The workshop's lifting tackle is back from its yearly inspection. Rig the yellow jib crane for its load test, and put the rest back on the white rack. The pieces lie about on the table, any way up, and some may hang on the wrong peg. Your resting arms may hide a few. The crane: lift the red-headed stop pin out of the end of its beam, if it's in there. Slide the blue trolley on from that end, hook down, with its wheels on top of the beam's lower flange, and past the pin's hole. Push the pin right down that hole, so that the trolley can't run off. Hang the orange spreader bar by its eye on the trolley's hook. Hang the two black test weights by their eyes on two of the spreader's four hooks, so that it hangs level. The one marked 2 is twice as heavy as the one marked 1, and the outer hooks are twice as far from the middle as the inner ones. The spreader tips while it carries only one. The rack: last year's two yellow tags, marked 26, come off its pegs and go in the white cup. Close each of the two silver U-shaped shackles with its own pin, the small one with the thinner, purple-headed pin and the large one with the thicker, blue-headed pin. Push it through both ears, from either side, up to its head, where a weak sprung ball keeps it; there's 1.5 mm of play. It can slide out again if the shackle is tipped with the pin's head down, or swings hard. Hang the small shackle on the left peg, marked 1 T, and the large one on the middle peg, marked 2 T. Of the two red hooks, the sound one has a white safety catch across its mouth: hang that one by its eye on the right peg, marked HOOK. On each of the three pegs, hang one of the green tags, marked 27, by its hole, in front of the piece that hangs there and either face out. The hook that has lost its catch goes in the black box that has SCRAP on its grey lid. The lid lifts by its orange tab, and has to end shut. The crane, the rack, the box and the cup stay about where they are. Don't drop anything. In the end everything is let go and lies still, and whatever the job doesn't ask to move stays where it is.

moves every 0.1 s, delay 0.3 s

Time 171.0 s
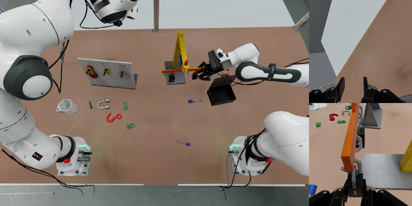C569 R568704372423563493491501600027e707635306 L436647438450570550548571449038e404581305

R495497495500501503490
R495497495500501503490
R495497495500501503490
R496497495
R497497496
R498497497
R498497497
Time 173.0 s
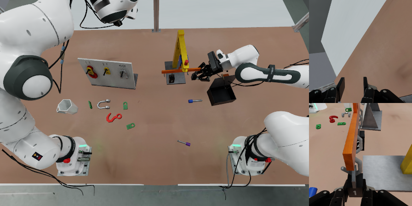C569 R567704371422562493492501600027e708636306 L436647438450570550548571449038e404581305

hold
hold
hold
hold
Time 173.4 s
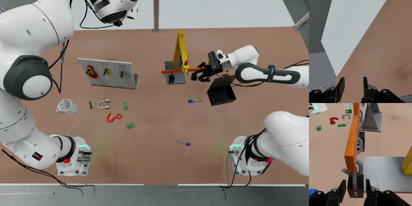C569 R566704371421561493492501600041e708637305 L436647438450570550548571449038e404581305

hold
hold
hold
R504497500
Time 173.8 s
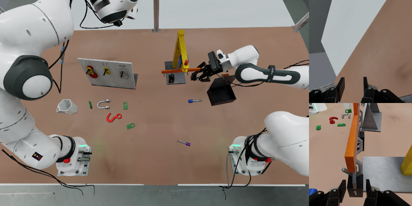C569 R566704371421561494492500600041e708637305 L436647438450570550548571449038e404581305

R507494500
R516488500
R524484500
R526483499
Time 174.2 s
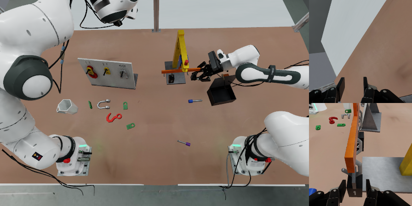C569 R567703371421561494492499600041e709637304 L436647438450570550548571449038e404581305

R524484498
R514489496497498501500e506491488
R505494495497498502500e502493495
R500498495498497501500
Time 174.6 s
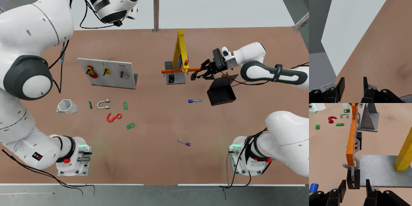C569 R574698373422562496494498600041e711636300 L436647438450570550548571449038e404581305

R498500495498497500500
R499501496498497500500
R499501497498498500500
R499501497
